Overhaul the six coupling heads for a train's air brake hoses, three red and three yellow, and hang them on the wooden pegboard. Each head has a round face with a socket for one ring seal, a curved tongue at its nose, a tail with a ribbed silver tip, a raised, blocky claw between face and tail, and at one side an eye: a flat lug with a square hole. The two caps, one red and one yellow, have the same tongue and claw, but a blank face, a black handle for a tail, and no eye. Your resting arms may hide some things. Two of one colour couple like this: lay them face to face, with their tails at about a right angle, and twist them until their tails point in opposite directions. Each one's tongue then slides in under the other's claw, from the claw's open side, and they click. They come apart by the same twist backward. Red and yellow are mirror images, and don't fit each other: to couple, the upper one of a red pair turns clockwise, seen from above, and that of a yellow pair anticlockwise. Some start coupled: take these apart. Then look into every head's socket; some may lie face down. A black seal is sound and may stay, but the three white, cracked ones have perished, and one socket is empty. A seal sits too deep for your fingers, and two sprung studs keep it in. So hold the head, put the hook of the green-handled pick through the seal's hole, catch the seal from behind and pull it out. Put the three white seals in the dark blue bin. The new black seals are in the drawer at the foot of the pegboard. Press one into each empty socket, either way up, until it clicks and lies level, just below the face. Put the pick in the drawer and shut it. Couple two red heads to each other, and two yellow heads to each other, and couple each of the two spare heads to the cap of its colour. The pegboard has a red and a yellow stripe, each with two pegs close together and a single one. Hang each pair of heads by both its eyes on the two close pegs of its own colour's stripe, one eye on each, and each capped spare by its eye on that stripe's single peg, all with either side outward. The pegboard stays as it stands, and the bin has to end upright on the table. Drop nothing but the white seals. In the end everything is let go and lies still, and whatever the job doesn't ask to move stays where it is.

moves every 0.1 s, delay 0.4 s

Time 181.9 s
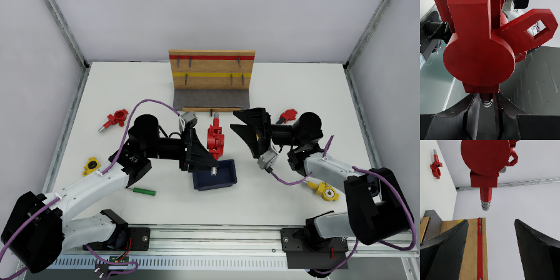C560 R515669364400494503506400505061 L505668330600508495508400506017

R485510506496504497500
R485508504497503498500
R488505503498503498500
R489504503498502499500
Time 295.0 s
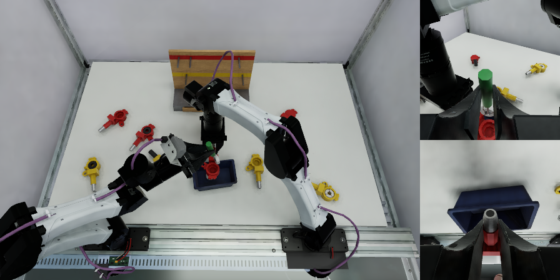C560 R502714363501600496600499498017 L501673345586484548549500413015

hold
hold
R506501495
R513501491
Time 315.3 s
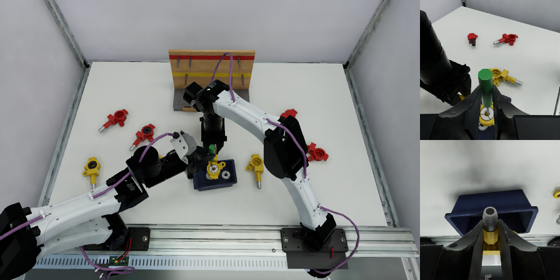C560 R502715363501600496600499500017 L502679346587503548548500412015

hold
hold
hold
hold
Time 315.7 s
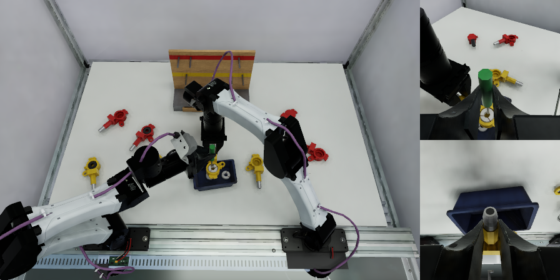C560 R502714363501600496600499498017 L502679346587503548548500412015

L500502501
L500504501
L500509502
L500511502
L500511503
L500508503
L499506502
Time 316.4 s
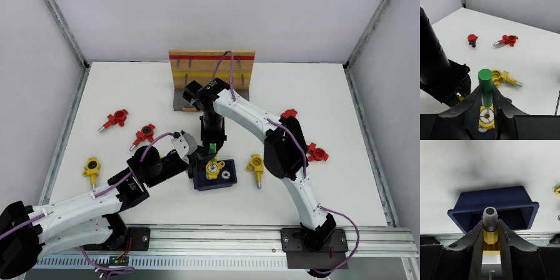C560 R502714363501600496600499498017 L502679346587503548548500412015

L499503501
L499503500
L500503500
L500505500
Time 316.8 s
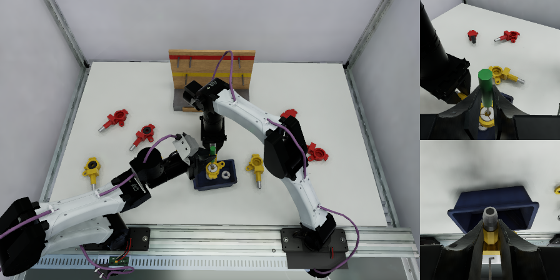C560 R502714363501600496600499498017 L502683347587504549549499413015

L500505500
L500503500
L499500500
hold
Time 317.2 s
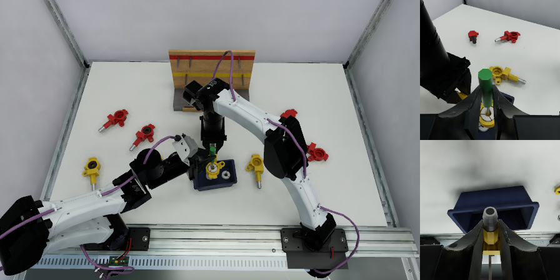C560 R502714363501600496600499498017 L502685347587503549549500413015

hold
hold
L499502499
hold
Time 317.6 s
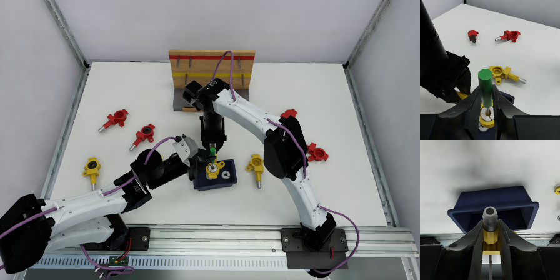C560 R502714363501600496600499498017 L502685347587503549549500413015

L500503499
L500503500
L500506500
L500508501501500501490
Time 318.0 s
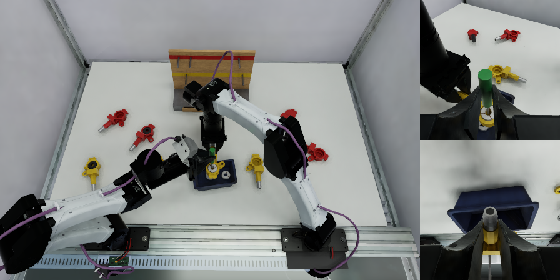C560 R502714363501600496600499498017 L502686347587503548548499413015

L500507501
L500507501
L500506501
L500507501
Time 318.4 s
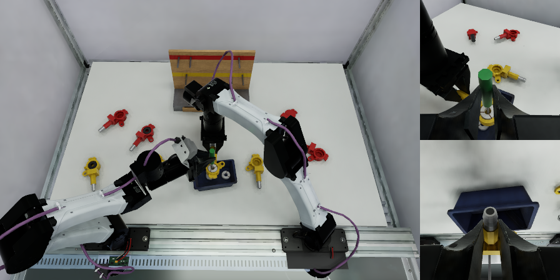C560 R502714363501600496600499498017 L502687347588503548548500412015

L500506501
L500504501
L500502501
L501502501
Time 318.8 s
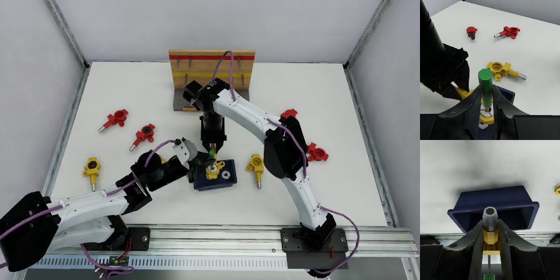C560 R502714363501600495600499498017 L502690347588503548548499412015

hold
hold
hold
hold
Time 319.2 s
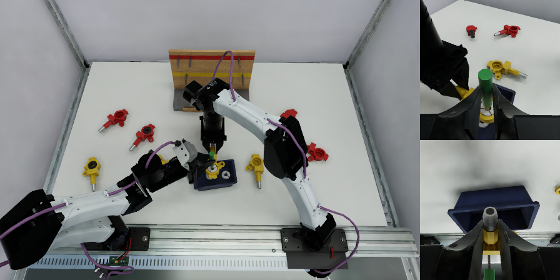C560 R502714363501600495600499498017 L502690346588503548548500412015

L501502501
L502503501
L504503503
L506502504
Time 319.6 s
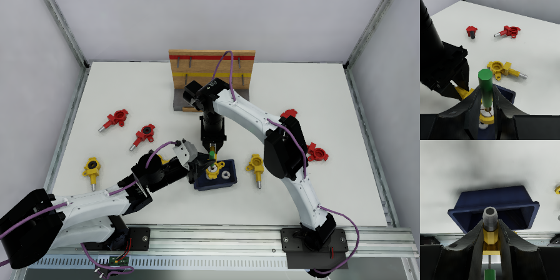C560 R502714363501600495600499498017 L502690347588503548548500412015

L507501504
L507501503
L505500503
R499498499 L504499503
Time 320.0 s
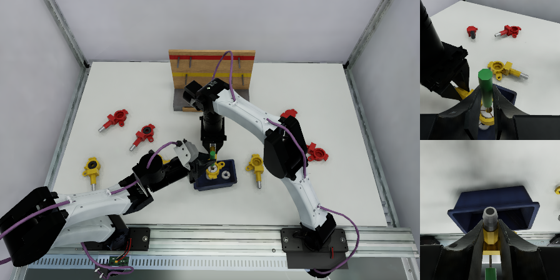C560 R502714363501600495600499498017 L503691347588502548548501412015

R499498499 L503497502
R499498499 L503496502
R499498499 L503492502
R499498498 L503488502
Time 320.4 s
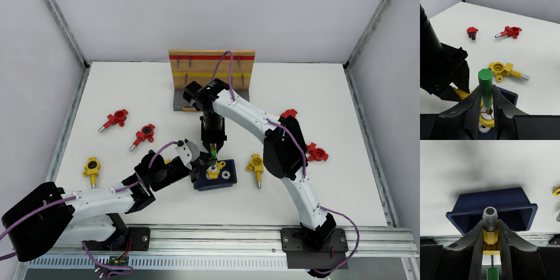C560 R503715363502600496600498498017 L504691348588502548548501412015

R499498498 L502485501499499500490
R499498499 L501482501500499499490
L501479501501499497490
R501498500 L501477501502499496490
R502499501 L501476501502499495490
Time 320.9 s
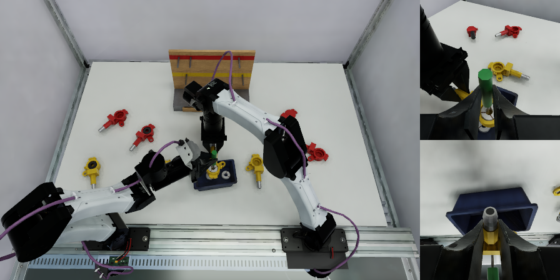C560 R502715363502600496600498498017 L504691348588504548548501412015

R502499502 L501475501502499495490
R502499502 L500472501503499494490
R502499501 L500469501504499492490
R502499502 L499463501505499490490
